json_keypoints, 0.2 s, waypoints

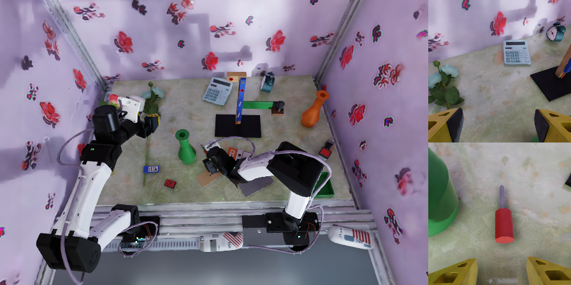R 274 -1 27, 64 39 -67, 53 -85 1, 38. L 322 214 292, 83 -41 -38, -44 -90 0, 58. Camera -188 -22 942, 51 1 -86, -2 -100 -2
{"right": {"points": [198.1, -47.3, 107.4, 259.3, 23.7, 27.2, 289.6, -25.4, 27.6]}, "left": {"points": [221.7, 263.0, 337.0, 304.6, 179.2, 292.1, 338.6, 249.1, 291.7]}}

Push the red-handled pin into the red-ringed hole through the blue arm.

{"right": {"points": [211.6, -42.7, 105.3, 275.2, 31.1, 29.7, 305.5, -16.9, 29.6]}, "left": {"points": [221.8, 263.2, 337.0, 304.7, 179.5, 292.1, 338.6, 249.3, 291.7]}}
